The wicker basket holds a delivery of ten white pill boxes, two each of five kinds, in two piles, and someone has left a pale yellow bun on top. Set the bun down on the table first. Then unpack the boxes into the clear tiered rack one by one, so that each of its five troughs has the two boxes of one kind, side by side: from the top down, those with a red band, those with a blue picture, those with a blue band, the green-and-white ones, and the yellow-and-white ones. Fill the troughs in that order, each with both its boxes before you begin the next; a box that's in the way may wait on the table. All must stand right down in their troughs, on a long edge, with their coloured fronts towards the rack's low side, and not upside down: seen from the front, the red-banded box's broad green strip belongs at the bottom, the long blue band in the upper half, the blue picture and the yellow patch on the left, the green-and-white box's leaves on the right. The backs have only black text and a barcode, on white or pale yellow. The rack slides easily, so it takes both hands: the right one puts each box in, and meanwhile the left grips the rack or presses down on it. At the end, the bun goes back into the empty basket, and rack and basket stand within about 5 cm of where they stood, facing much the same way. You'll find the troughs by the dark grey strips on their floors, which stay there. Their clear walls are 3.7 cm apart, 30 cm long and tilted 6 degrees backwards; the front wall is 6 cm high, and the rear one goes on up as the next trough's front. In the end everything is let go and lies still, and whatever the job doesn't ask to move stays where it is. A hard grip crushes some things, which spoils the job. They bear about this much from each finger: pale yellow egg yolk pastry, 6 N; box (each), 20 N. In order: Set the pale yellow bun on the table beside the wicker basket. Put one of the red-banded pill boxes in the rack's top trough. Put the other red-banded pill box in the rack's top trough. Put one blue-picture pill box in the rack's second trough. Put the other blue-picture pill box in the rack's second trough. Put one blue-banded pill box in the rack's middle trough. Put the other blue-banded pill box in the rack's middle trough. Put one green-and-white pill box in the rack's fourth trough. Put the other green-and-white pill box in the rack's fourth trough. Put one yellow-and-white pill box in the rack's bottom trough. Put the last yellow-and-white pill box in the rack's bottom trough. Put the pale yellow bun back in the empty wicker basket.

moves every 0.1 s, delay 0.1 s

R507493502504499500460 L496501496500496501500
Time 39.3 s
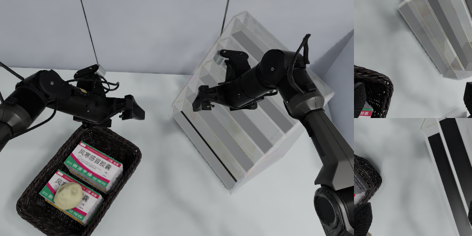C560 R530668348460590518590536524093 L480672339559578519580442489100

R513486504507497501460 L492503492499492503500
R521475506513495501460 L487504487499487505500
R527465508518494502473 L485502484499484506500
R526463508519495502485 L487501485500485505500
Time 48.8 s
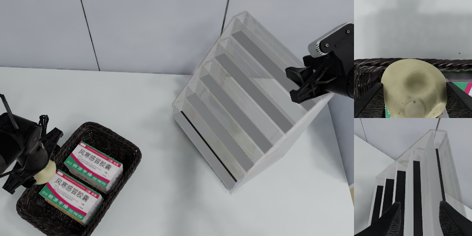C560 R567627350463561571584488554040 L425689316486599509549499587059

L468503533
L469502532
L469506532
L469510532
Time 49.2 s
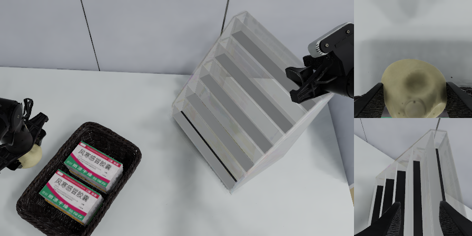C560 R567627350463561571584488554040 L416689325486599509549499587059

L473511527
L479521523
L483531520
L487532516
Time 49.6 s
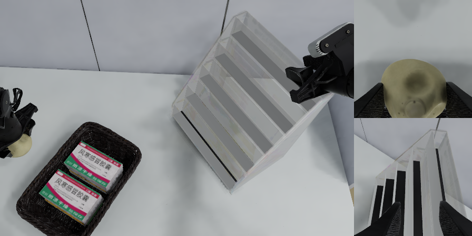C560 R567627350463561571584488554040 L408695332486599509549499587059

L491536512
L494541508
L496540505
L497542503
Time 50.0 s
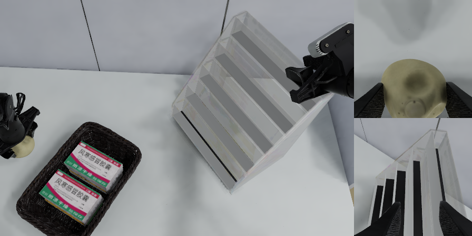C560 R567627350463561571584488554040 L406707335487599509550498587059

L497543502
L497538501
L498534500
L498530500
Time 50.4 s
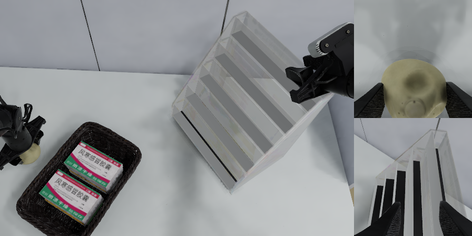C560 R567627350463561571584488554040 L406717335487599509550498587059

L498524500
L499519499
L499512499
L499508499
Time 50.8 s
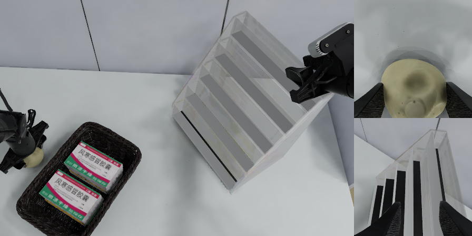C560 R567627350463560571584488554040 L405723336487599510550498587059

L499506498500500501527
L499505498500500501527
L499505498500500501516
L500505498
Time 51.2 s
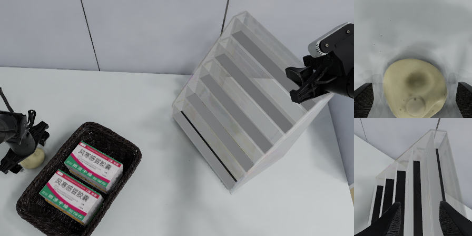C560 R567627350463560571584488554040 L405723336486598510550498587086

L500504498
L500503499
hold
L501494499
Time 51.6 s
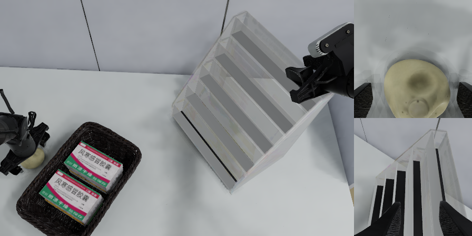C560 R567627350463560571584488554040 L405724335486598510549498587086

L502487499
L502470498
L502453498
L502439500
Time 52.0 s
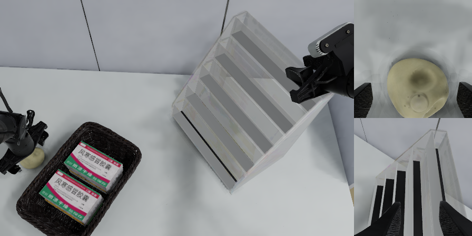C560 R567627350463560571584488554040 L405718335485598510549499587086

L501431501
L511439492502500500500
L520449482
L530466475503500501513
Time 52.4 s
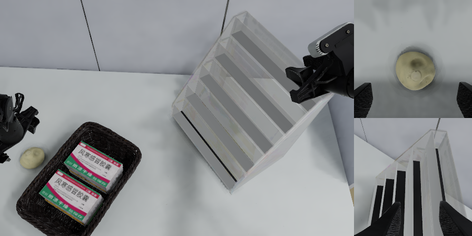C560 R567627350463560571584488554040 L406698334484598513549496587086

L534478470503500501513
L534486469503500502507
L533489470503499502500
L532489470503499502500
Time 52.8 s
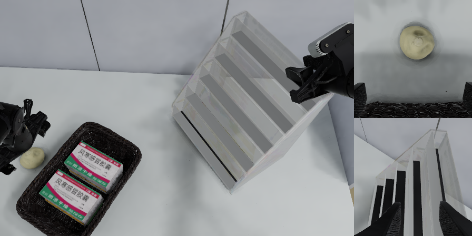C560 R567627350463560571584488554040 L418693325483597517550494587099

L533490470504499502500
L521492479502499502500
L521493478503499502500
L525493475503500502500
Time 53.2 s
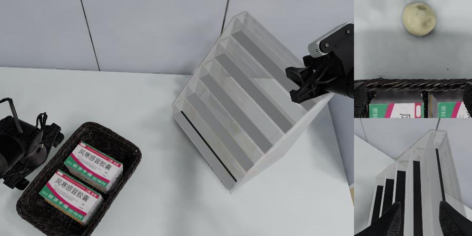C560 R567627350463560571584488554040 L426691317481596520549492587099

L531493470503500503500
L521494478502499502500
L519494479502499502500
L519493479503499502500
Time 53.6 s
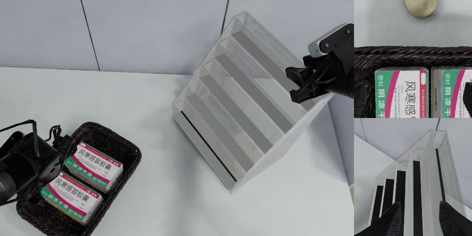C560 R567627350463560571584488554040 L435689310479595524550489586099

L520493478503499502500
L516494480502499502500
L513495484
L507496489
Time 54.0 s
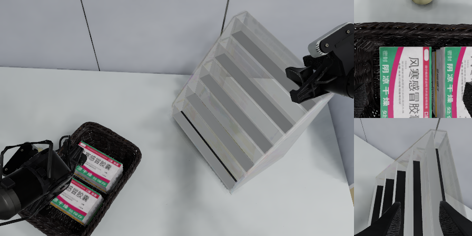C560 R567627350463560571584488554040 L443688304478594526550487586099

L505496490501499502500
L504495491
L504495491
L504496491
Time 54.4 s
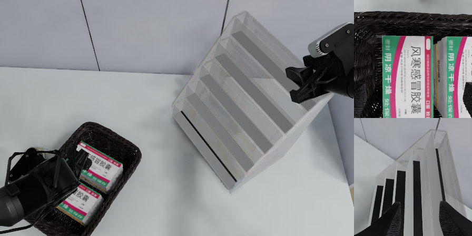C560 R567627350463560571584488554040 L445687302477594527549487586099

L504496492
L505496492501500502500
L504496493
L501496495
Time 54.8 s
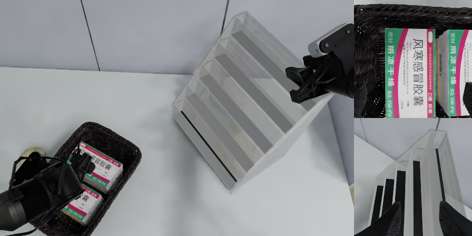C560 R567627350463560571584488554040 L447687300477593528550487586099

L499496497
L498497498
L498497498
L498497498
L498497498
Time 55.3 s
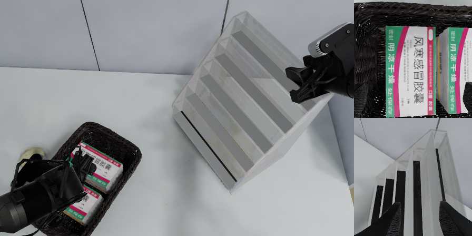C560 R567627350463560571584488554040 L447687300476593528549487586099

L499497499
L499498499
hold
hold
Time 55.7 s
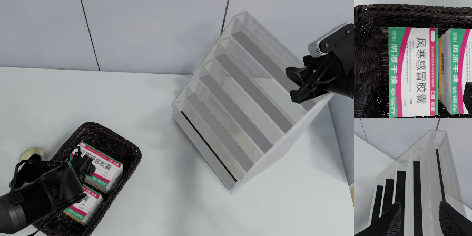C560 R567627350463560571584488554040 L446686299475593528550487586099

hold
hold
L499508503497500499495
L498517504495500498495
L496530507491500497492
